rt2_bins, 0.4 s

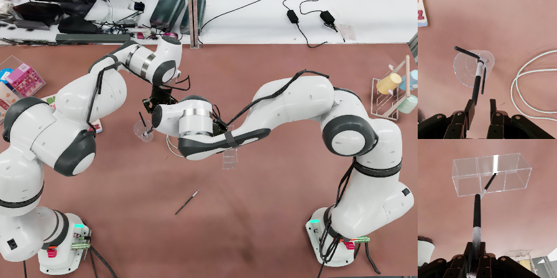R 293 -128 238, 12 -66 -74, 99 3 14, 14. L 436 168 178, -30 26 -92, 29 -89 -35, 26. Camera -167 -20 1220, 43 -2 -90, -3 -100 1

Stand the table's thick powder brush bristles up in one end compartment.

0 125 120 121 127 130 129 255 128 128 128 128 128 128 182
